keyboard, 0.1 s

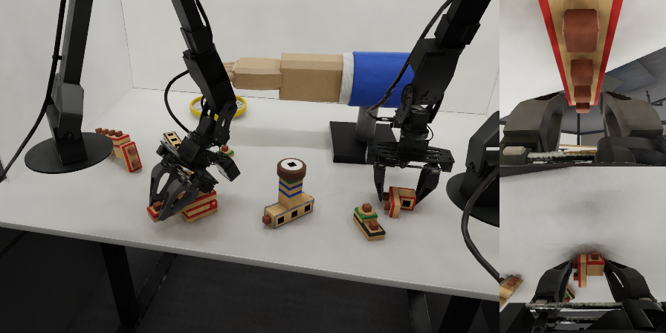R 294 452 641, 1 100 1, 98 0 -21, 58. L -158 424 567, -52 77 -37, 57 -1 -82, 31. Camera 476, 0 52 86, 100 0 0

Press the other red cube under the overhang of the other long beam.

R> a1 r9 x40 L> r9 w1 x31
